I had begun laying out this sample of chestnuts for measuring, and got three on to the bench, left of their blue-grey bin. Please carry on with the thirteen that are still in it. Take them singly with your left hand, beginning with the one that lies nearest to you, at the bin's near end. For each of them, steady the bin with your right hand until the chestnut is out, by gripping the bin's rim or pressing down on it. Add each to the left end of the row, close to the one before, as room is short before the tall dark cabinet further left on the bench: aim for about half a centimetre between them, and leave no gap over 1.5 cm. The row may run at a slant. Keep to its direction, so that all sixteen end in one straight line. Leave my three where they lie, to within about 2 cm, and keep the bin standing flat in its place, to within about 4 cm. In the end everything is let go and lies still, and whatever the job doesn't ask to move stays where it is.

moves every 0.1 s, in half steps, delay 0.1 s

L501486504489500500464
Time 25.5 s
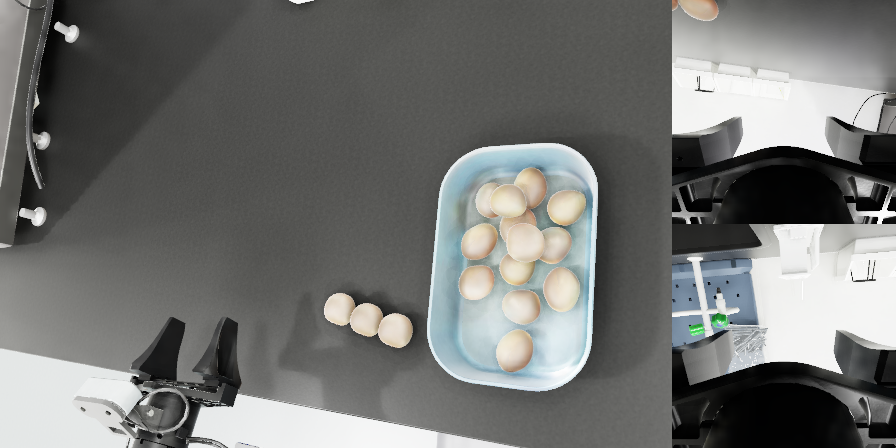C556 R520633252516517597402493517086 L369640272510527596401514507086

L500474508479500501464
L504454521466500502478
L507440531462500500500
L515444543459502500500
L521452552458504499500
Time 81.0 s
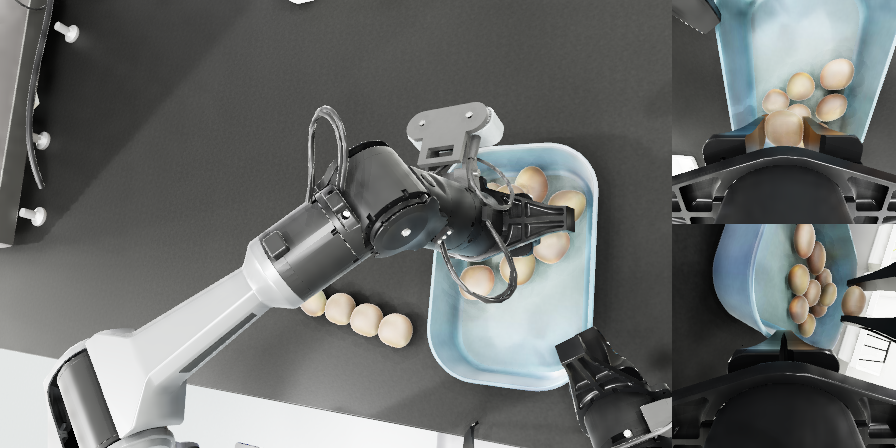C556 R470658264468557576476418552000 L457653288513599509401512511037

R503510494
R503510494
R503510494
R503510494 L480500502500510503490
R503510494 L459502503503520506490
R503510494 L436502505503532509490
R503510494 L423502509505538509490
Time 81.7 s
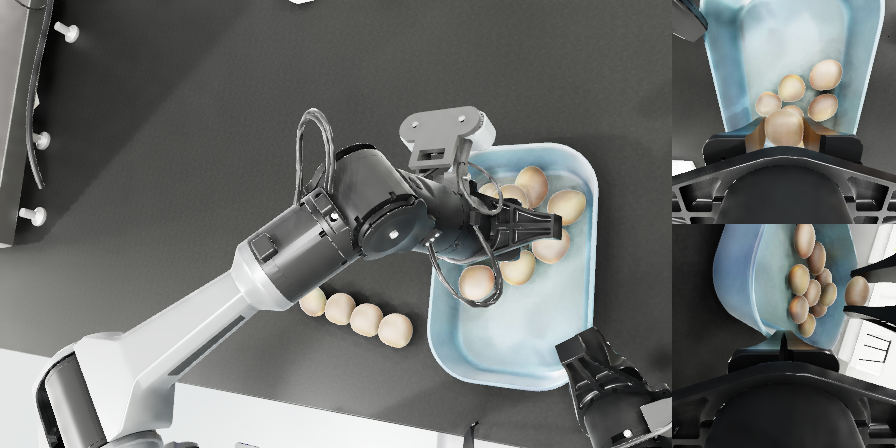C556 R470658264468557576476418552000 L453653287512599508402510517037

R503510494 L419504510505542509490
R503510494 L418504508505542509490
R503510494 L418506508505544509490
R503510494 L418508508505544509490
R503510494 L416510510505544509490
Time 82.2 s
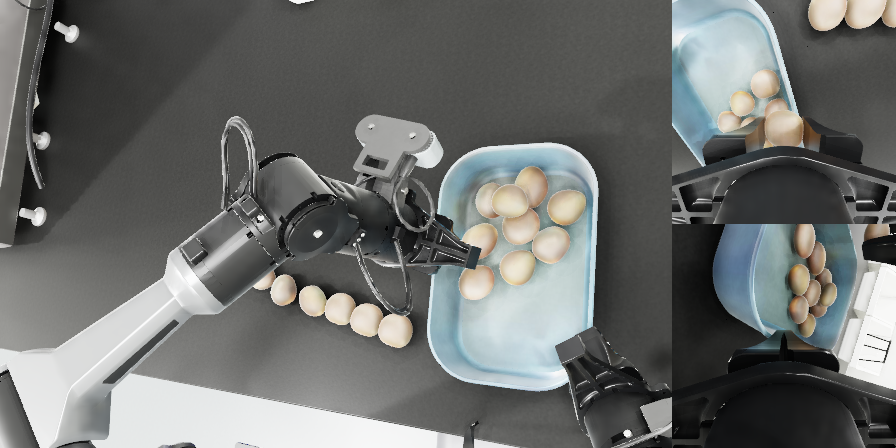C556 R470658264468557576476418552000 L435652288509599508410505544037

R503510494 L416512510504544510490
R503510494 L416514510504544510490
R503510494 L418516508503544509490
R503510494 L418518508503544509490
R503510494 L416520510503544509490
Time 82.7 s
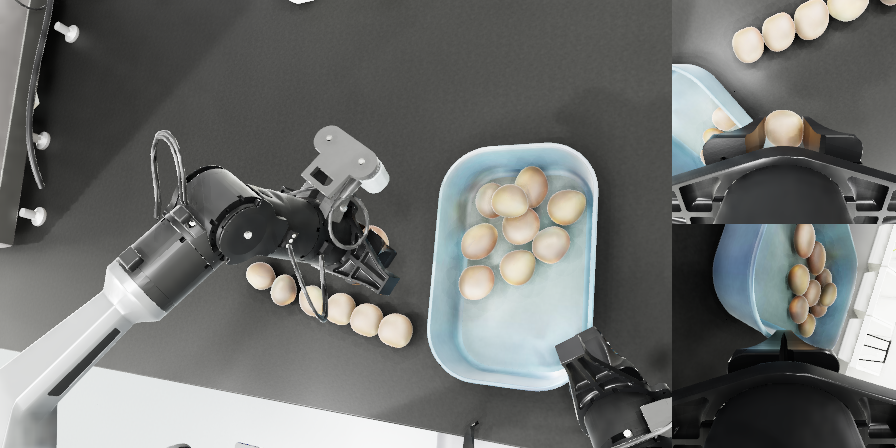C556 R470658264468557576476418552000 L418652289507599508427500568037

R503510494 L416522510504544510490
R503510494 L415522508504544510490
R503510494 L416522507502544511490
R503510494 L415522508501546510490
R503510494 L415524508501546510490
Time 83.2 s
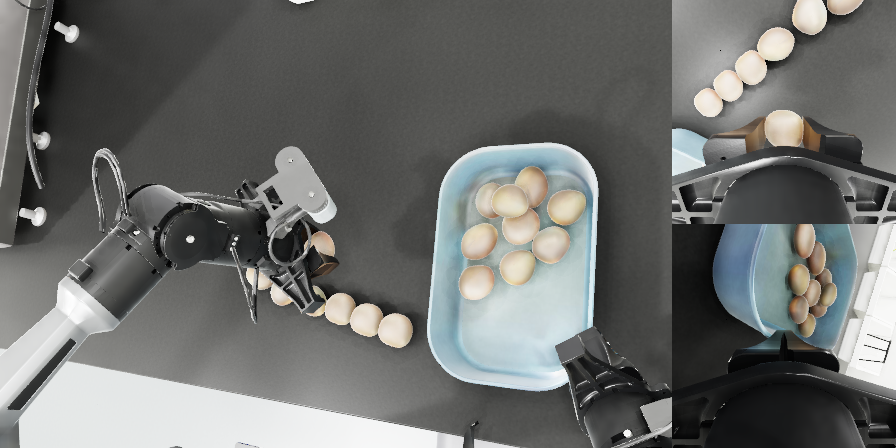C556 R470658264468557576476418552000 L400653290506599509450495586037

R503510494 L415524508501544510490
R503510494 L416524507502544511490
R503510494 L416524507502544511490
R503510494 L416524507501544513490
R503510494 L416524507500544511490
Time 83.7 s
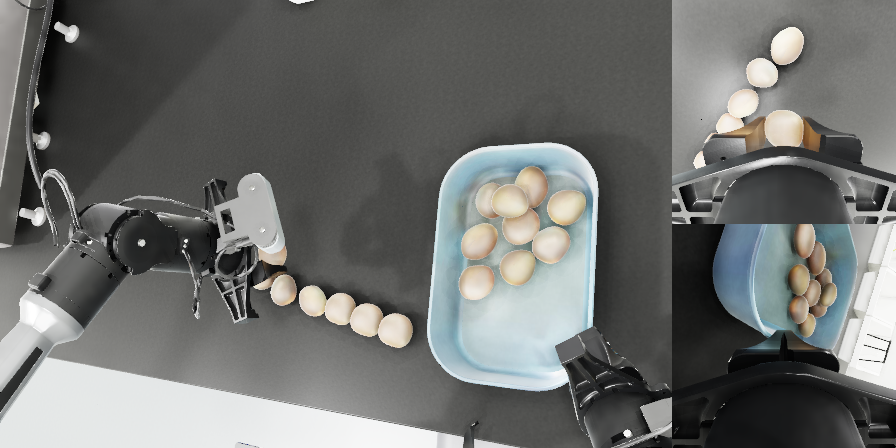C556 R470658264468557576476418552000 L382654291504599512478489597037

R503510494 L415524506498544513490
R503510494 L415526506498544513490
R503510494 L415528506497544511490
R503510494 L418532506494542511490
R503510494 L445528502494530508490
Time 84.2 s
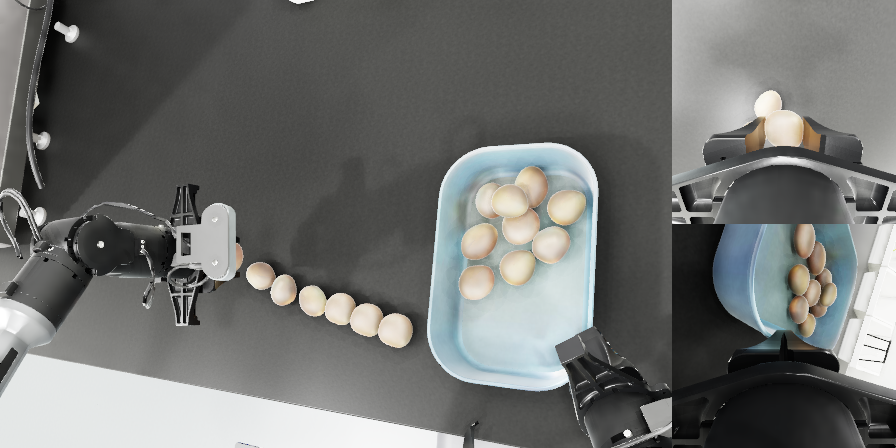C556 R470658264468557576476418551000 L364656293501599515508485599037

R503510494 L459542500488524505490
R503510494 L465552497483520502490
R503510494 L465558497480520502490
R503510494 L475550496482514501490
R503510494 L489548500483508499490
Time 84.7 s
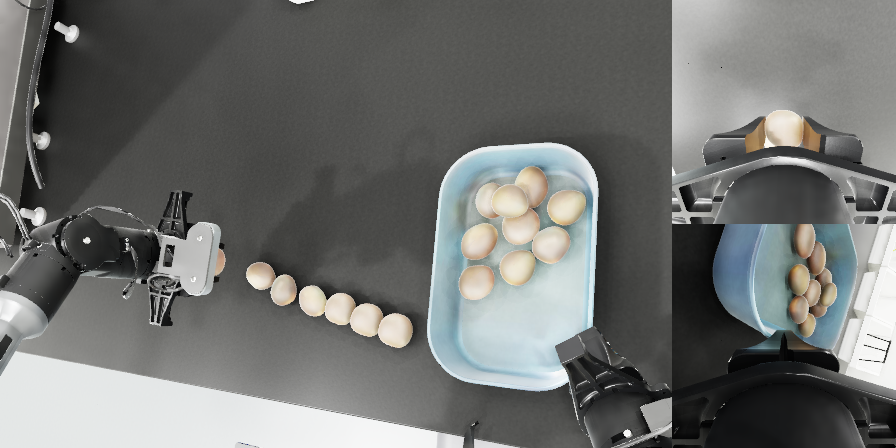C556 R470658264468557576476418551000 L355660293500599511524489596037

R503510494 L494546500483504497490
R503510494 L497546500483504497490
R503510494 L499542499485502498490
R503510494 L501540499485502498490
R503510494 L501538499485502498490
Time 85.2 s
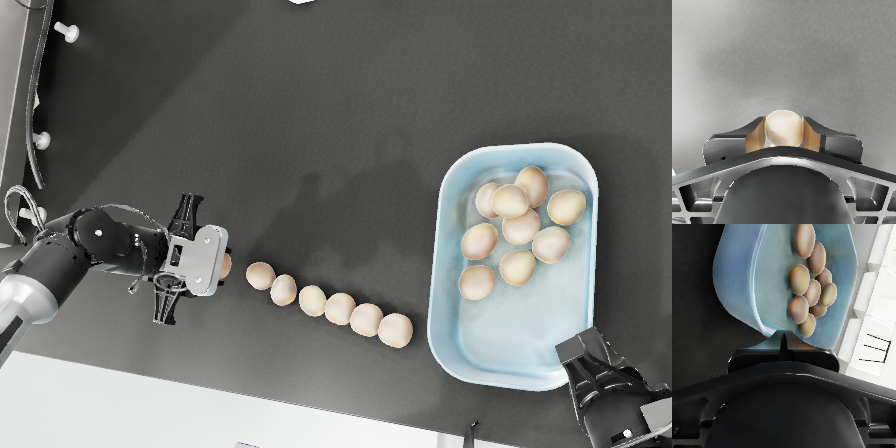C556 R470658264468557576476418551000 L354665293500600506527494596037

R503510494 L500540497483502497490
R503510494 L499536496486500497490
R503510494 L499530496487500498490
R503510494 L502524496490500498490
R503510494 L502522496490500498490
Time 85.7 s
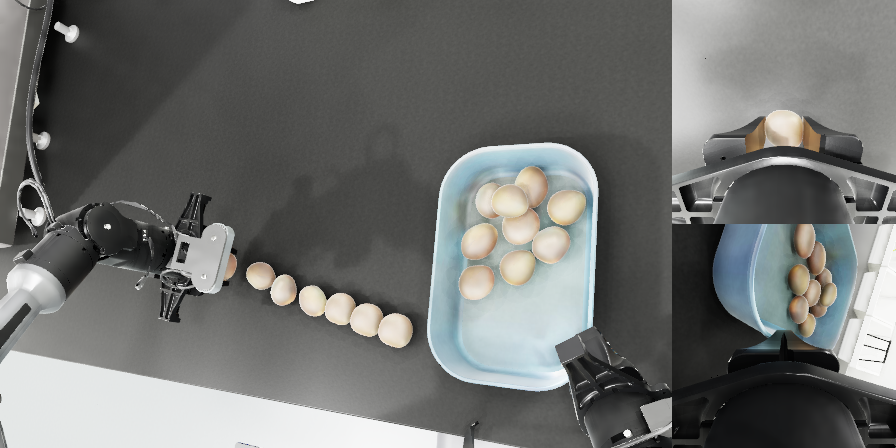C556 R470658264468557576476418551000 L353667293500600503528497596037

R503510494 L502522496490500498490
R503510494 L500522494490500498490
R503510494 L500518494492500497490
R503510494 L502510496
R503510494 L501504499
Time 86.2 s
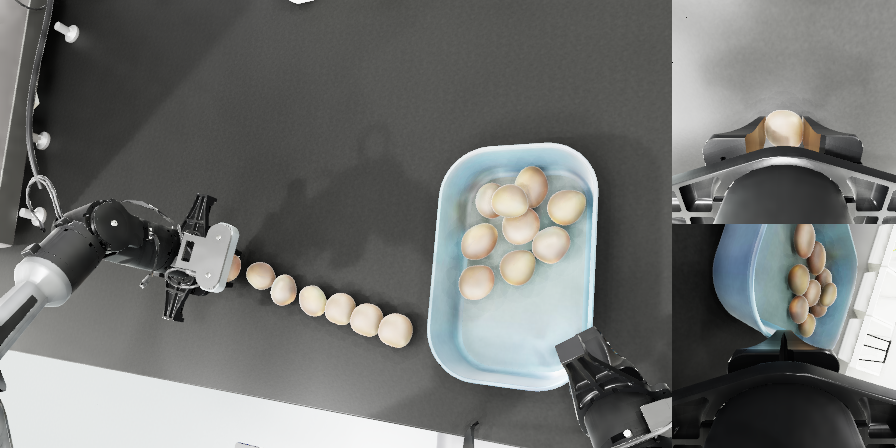C556 R470658264468557576476418551000 L353670293501600499528500596037

R503510494
R503510494
R503510494
R503510494
R503510494
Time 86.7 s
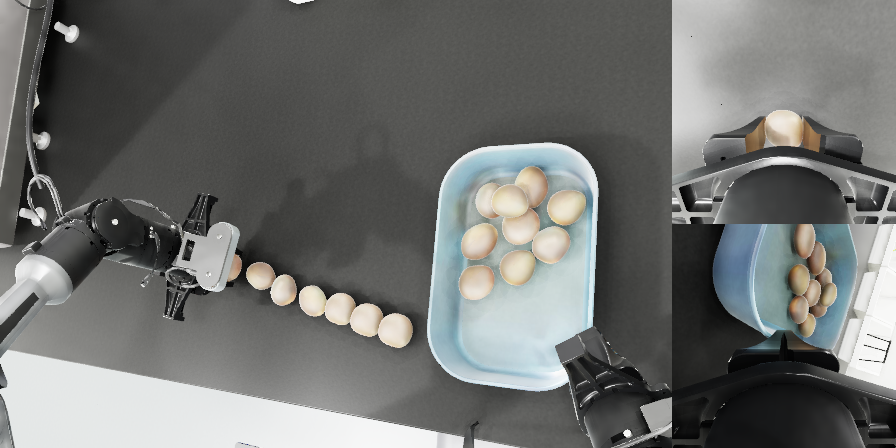C556 R470658264468557576476418551000 L353670293501600499528500596037

R503510494
R503510494
R503510494 L504504496
R503510494 L509506495
R503510494 L509510495
R503510494 L506514495
R503510494 L506512495499500501514
R503510494 L506510495499500501513
R503510494 L506506495499500501510
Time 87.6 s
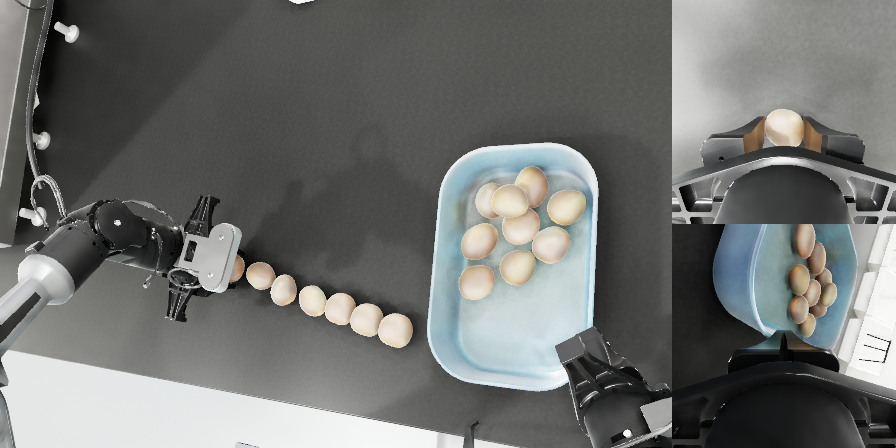C556 R470658264468557576476418551000 L354671293502600499528501596044

R503510494 L506506495
R503510494 L506506495
R503510494 L504506493
R503510494 L504484496507500502500
R503510494 L501460499515498502500
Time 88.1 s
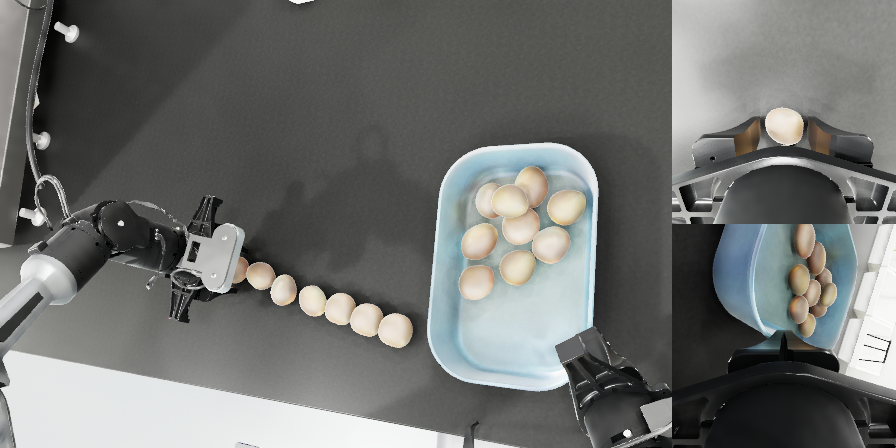C556 R470658264468557576476418551000 L354671292502600498527501596049

R503510494 L517438501523492501500
R503510494 L534428501525486501500
R503510494 L560442496519478496500
R503510494 L575460493510474493500
R503510494 L581472490505470490500
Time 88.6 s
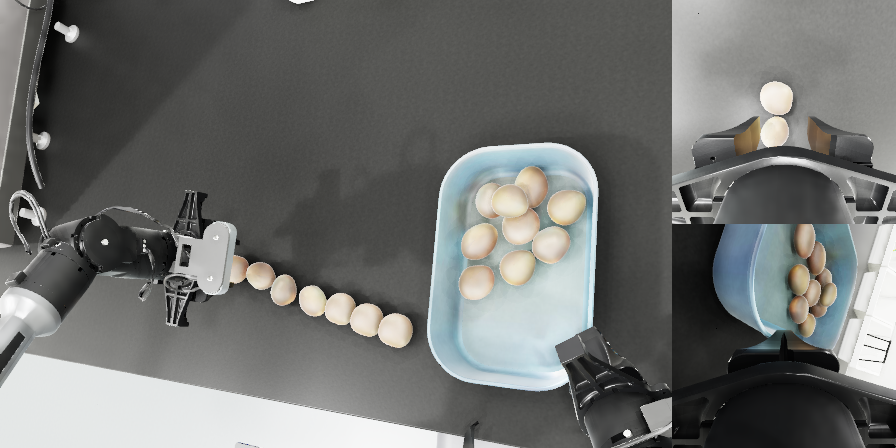C556 R470658264468557576476418551000 L361661293501599512520488597049

R503510494 L584480487500470492500
R503510494 L587482487499468490500
R503510494 L587484490499468490500
R503510494 L587480493499466490500
R503510494 L588478497499466490500
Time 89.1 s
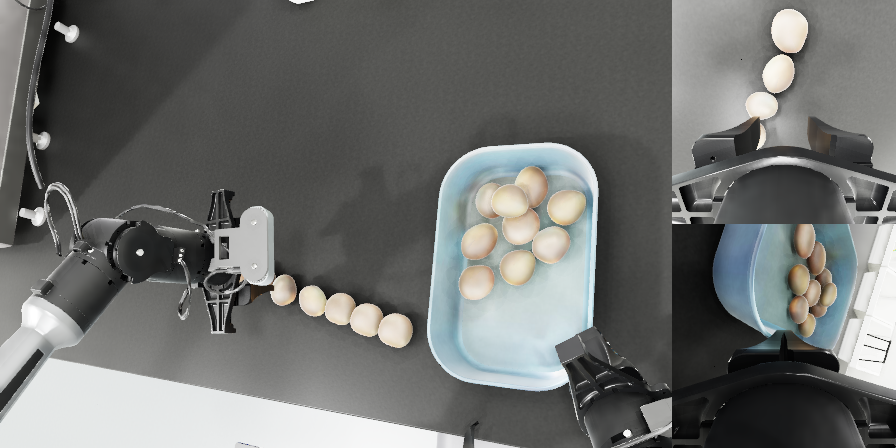C556 R470658264468557576476418551000 L378659289503599510500490599049

R503510494 L588480497497468491500
R503510494 L589484496496468490500
R503510494 L591486495496468490500
R503510494 L591486495496466490500
R503510494 L592484496496466490500
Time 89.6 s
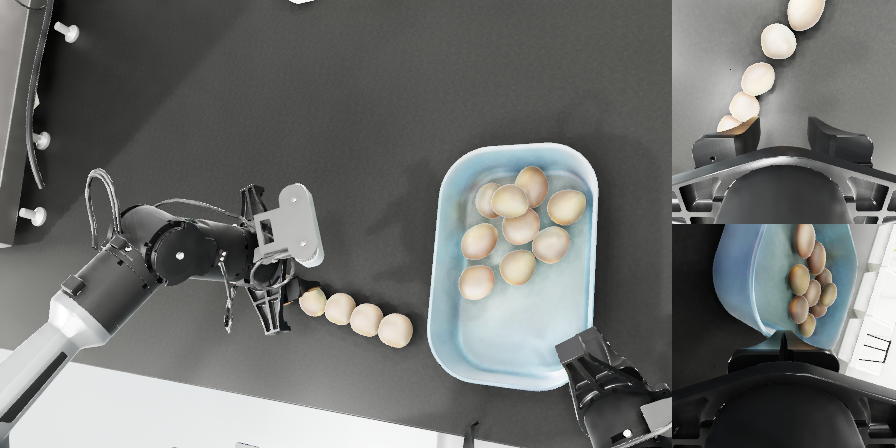C556 R470658264468557576476418551000 L396656287505599509478492597049

R503510494 L592484496497466491500
R503510494 L591482495497468491500
R503510494 L592482493497468491500
R503510494 L591482495497468491500
R503510494 L591482495497468491500
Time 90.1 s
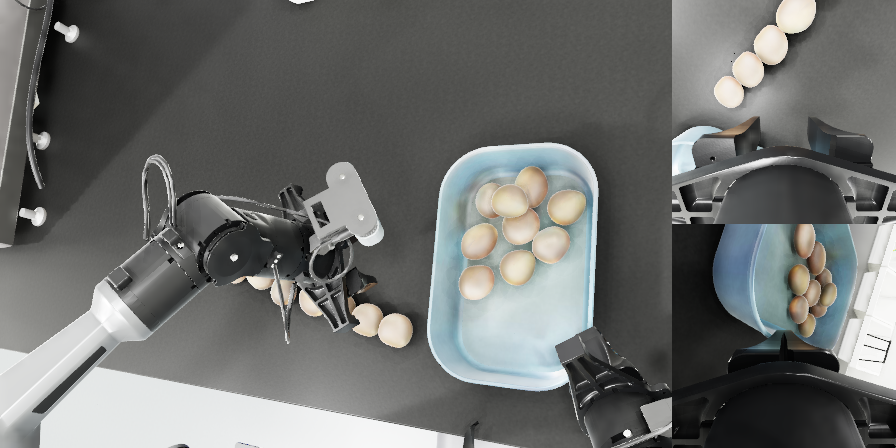C556 R470658264468557576476418551000 L414655286506599508457495590049

R503510494 L591482495496468490500
R503510494 L592484493496468490500
R503510494 L594482495498468489500
R503510494 L592482493499468490500
R503510494 L582480494500470489500
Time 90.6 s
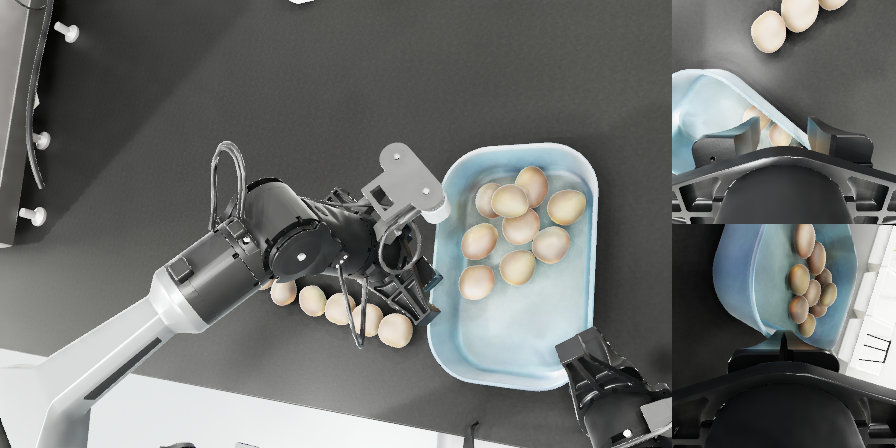C556 R470658264468557576476418551000 L432655284508599507439499579049

R503510494 L572480495500474489500
R503510494 L558478498502480490500
R503510494 L547478500502486493500
R503510494 L538476500502488493500
R503510494 L532476503503490492500
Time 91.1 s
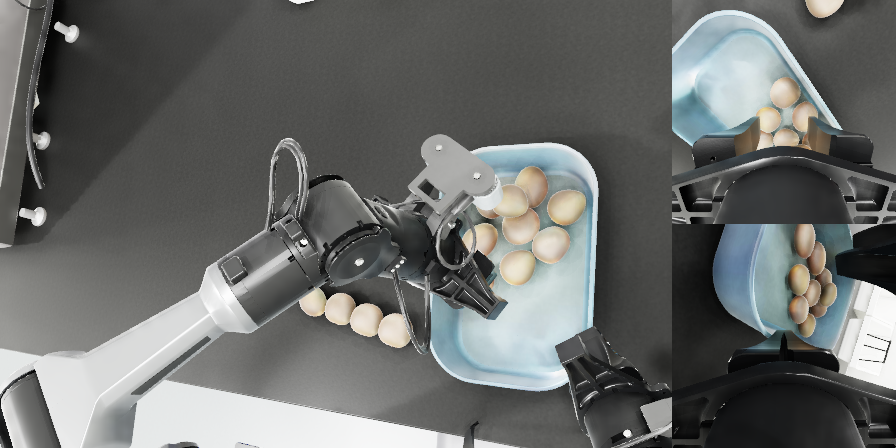C556 R470658264468557576476418551000 L445656283509599507428502569049

R503510494 L530474502503492492500
R503510494 L527474502503492492500
R503510494 L527474502503494492500
R503510494 L525472501503494492500
R503510494 L527472502505494490500
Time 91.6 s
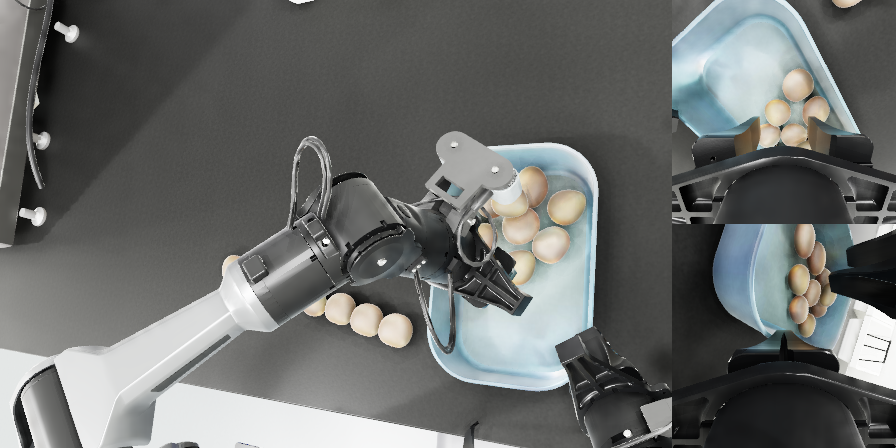C556 R470658264468557576476418551000 L449656282509599507424503565049

R503510494 L521472502505494490500
R503510494 L514472503504496493500
R503510494 L513470505504498493500
R503510494 L511470506504500493500
R503510494 L508470506504500493500
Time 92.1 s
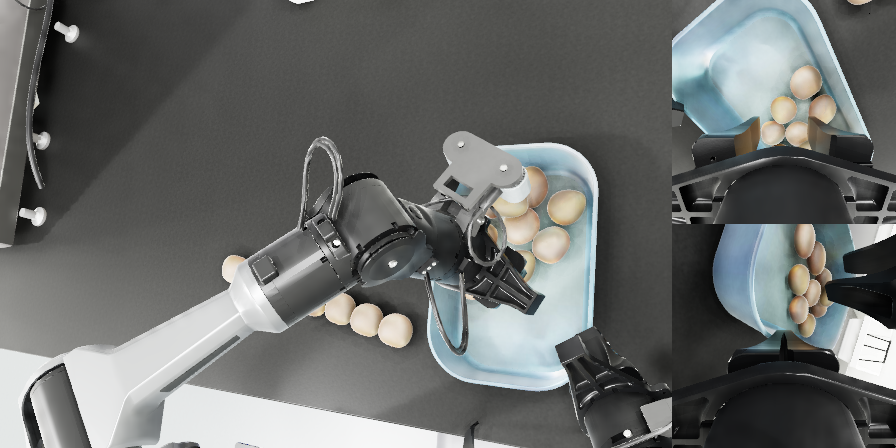C556 R470658264468557576476418551000 L451656282510599506422503562049

R503510494 L507472504504500493500
R503510494 L507474504504500493500
R503510494 L506478503504500493500
R503510494 L504482502
R503510494 L503490503
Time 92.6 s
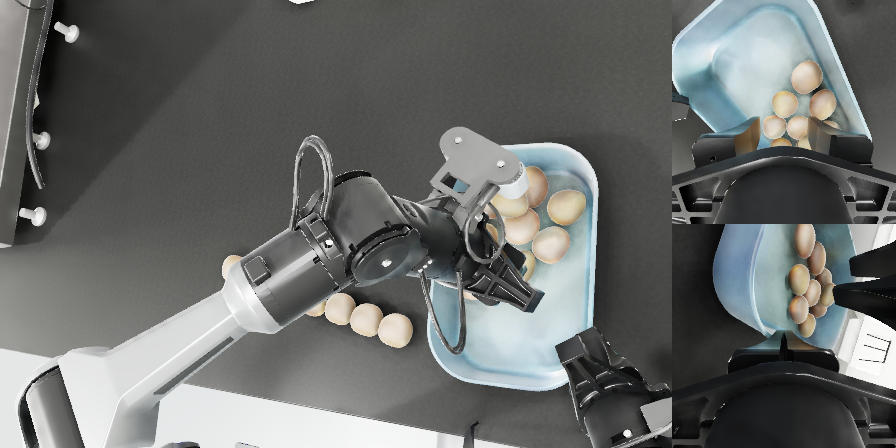C556 R470658264468557576476418551000 L452654282512599508422504563049

R503510494 L501496501
R503510494
R503510494
R503510494
R503510494
R503510494
R503510494
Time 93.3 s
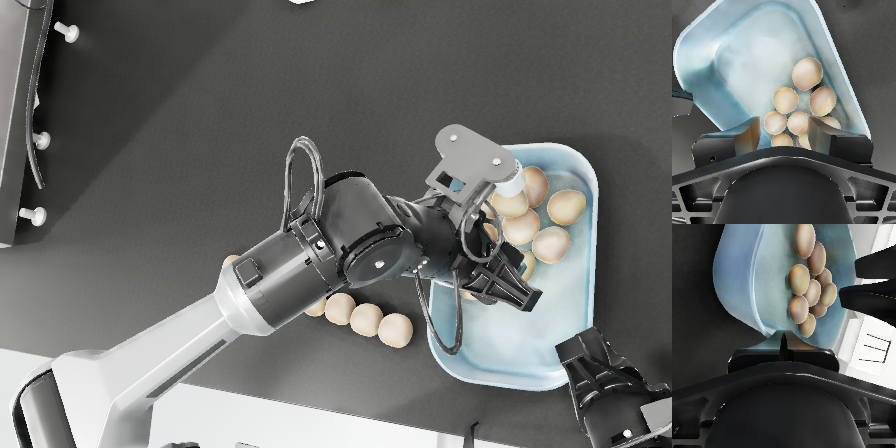C556 R470658264468557576476418551000 L452653283513599509422505563049

R503510494
R503510494
R503510494
R503510494
R503510494 L500520500497500506500
R503510494 L500540500495502510500
R503510494 L500568500491500514500
R503510494 L500588500488500519500
R503510494 L501580501489500518500
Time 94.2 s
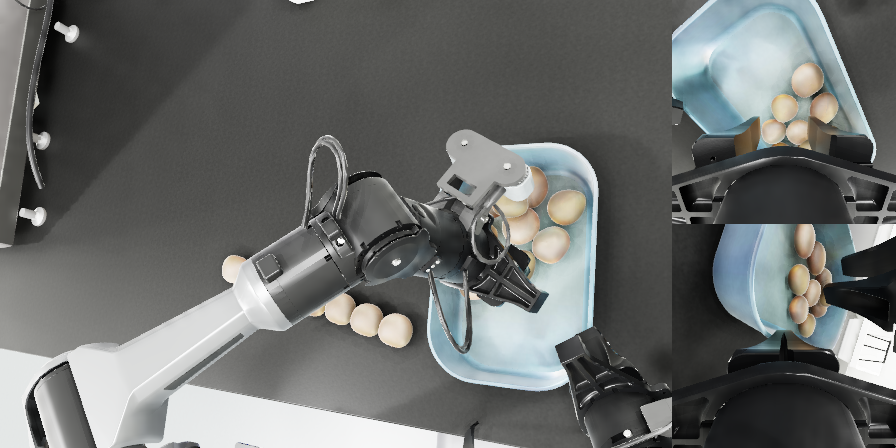C556 R470658264468557576476418551000 L452659282509599506422503562049

R503510494 L503562500491502514500
R503510494 L503548500494502511500
R503510494 L501534499496502507500
R503510494 L500526497497500506500
R503510494 L499516499
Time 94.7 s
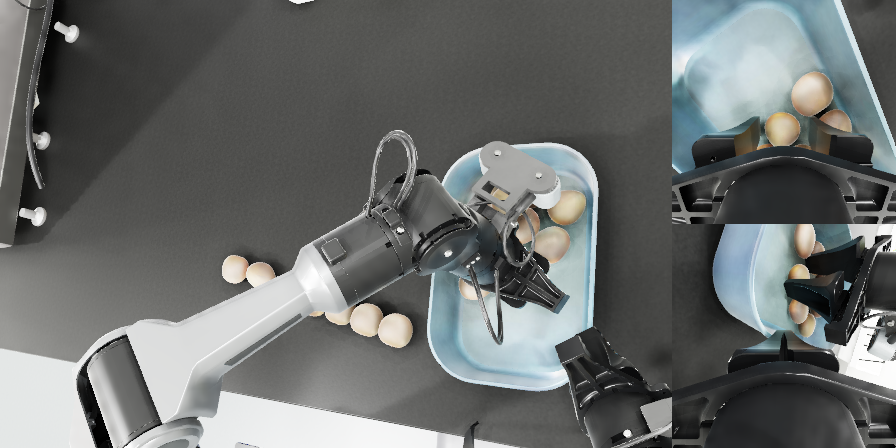C556 R470658264468557576476418551000 L452670282502600501422501562049

R503510494 L499512499
R503510494 L497510497498502504468
R503510494 L497510497498502504468
R503510494 L497508497498502504482
R503510494 L497508497498502504483
